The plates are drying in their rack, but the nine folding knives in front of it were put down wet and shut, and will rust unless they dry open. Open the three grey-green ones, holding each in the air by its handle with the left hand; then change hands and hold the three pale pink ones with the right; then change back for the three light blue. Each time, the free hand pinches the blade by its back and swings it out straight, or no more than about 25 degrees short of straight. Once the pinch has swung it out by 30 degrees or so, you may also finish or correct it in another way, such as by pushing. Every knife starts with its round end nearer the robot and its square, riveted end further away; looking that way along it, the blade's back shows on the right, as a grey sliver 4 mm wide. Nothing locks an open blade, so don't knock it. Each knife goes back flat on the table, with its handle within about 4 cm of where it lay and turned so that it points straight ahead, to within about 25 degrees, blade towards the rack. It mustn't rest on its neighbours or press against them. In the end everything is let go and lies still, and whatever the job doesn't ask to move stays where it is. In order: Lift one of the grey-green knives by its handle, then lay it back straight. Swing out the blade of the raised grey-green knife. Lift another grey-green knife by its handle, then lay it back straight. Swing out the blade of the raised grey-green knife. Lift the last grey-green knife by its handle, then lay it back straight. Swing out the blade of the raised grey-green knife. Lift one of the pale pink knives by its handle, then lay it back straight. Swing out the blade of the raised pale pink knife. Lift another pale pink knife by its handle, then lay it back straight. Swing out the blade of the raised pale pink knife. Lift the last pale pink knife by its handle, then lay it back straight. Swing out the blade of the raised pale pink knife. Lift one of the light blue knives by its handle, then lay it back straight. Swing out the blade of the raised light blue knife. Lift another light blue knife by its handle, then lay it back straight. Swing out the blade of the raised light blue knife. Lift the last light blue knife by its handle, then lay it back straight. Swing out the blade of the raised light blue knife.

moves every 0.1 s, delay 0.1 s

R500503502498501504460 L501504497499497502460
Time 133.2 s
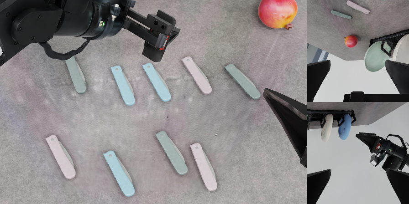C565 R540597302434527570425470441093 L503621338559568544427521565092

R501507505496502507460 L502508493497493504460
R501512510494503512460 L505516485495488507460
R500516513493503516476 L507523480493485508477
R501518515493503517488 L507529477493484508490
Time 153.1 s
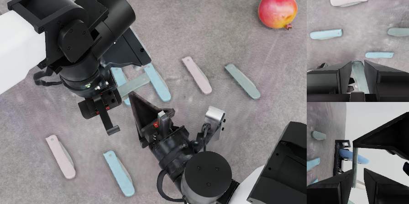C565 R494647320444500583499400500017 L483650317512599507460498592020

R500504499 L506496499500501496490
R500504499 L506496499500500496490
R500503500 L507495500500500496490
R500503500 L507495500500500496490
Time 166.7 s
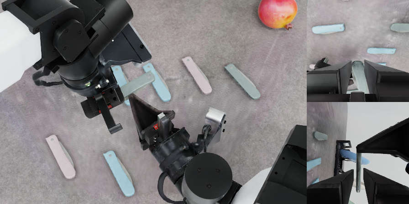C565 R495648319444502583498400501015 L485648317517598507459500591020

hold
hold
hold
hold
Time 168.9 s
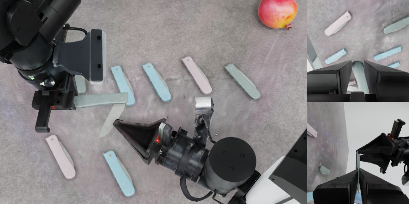C565 R488647307410501544499400500002 L471649316519598497512501599020

R491501483499479499499 L484499498501523501490
R491502483499479499499 L485499498500523501490
R491502484499479500499 L486499498500523501490
R492502484499479499499 L487500498500523500490
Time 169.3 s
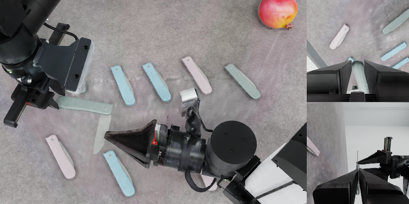C565 R484647301402501520499400500001 L465648317518598493538500592020

R492502484498479499499 L489499497500523500490
R492502485498479499499 L490499497500523500490
R492502486498479499499 L491500496499523500490
R492502486498479499499 L492500495499523500490
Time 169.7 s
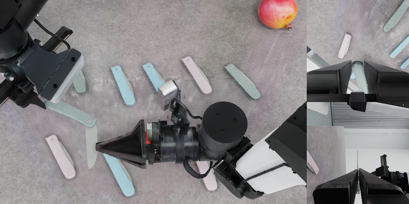C565 R481647297400501493499400499001 L461648317514598489562500578020

R495502490498486499499 L495500495499515500490
R496502492498488499499 L496499495499513500490
R495502493498488499499 L496499496499513500490
R495502492498487499499 L495500495499513500490
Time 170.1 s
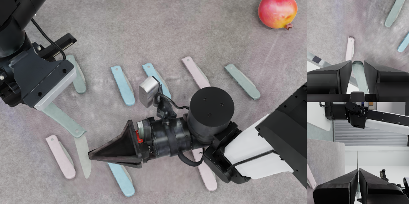C565 R479647293403501474499400499001 L459648316511598486577500564020

R495502492498487499499 L496500494498513499490
R495501493498487499499 L496499494498513500490
R496501494498491499499 L497499494498511500490
R498501495498493498499 L498499494498508500490
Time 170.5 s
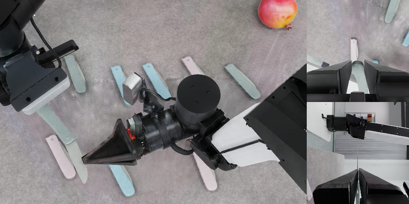C565 R477647291408501460500400499001 L458648315509598485586500552020

R498502496498494498499 L498499494498507500490
R499502497498496499499 L498500495498504500490
R500502498 L498500496
R500502498 L499499496
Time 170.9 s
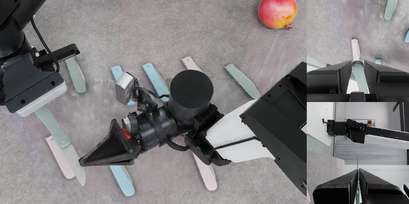C565 R476647291411501455499400500001 L458648315509598484589500546020

R500501498 L499499496
L499499496
L498499496
L498499496
R501502499 L499499496
R501501499 L499499496
L498499496
R500501498 L498499496
R500501499 L499499496
R501501499 L498499496
L498499496
L498499496
L498499496
L499499496
L499499496
L499499496
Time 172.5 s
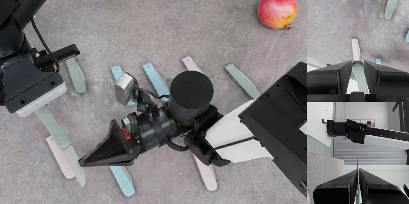C565 R476647290411500455500400500001 L458648315509598483589500545020

L499499496
L498499497
L498499497
L499499497
L498499497
L498499497
R500501500500500499525 L498499497
R500501500500500499525 L498499498
R499499500502500501516 L498499498
R498495502505501504500
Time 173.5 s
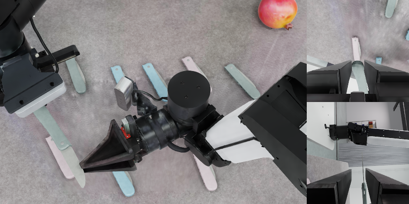C565 R476649289412502453495400506023 L458648314509598483589500545020

R498494503505501504500
R498494504505501504500
R498494504505502504500
R504494507505502504500
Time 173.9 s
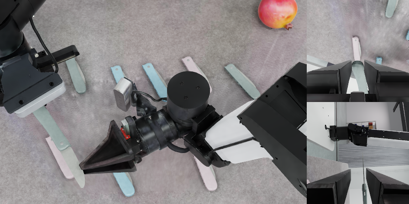C565 R476649289412502452495400505025 L458648314509598482589500545020

R509494510505502504500
R510494510505504503500
R508493508505506503500
R512492511505510504500 L502501499500496501490
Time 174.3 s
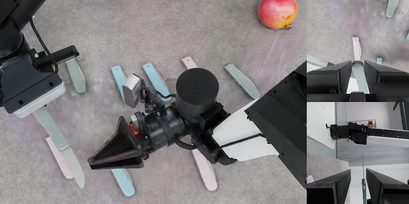C565 R480649291411502454495400506025 L458648314509598482589500545020

R517491516505514504500 L504501498500491501490
R522489521505518503500 L510501496501485500490
R524489523505520502500 L515502496501481500490
R526492524501519497500 L520503495500478499490
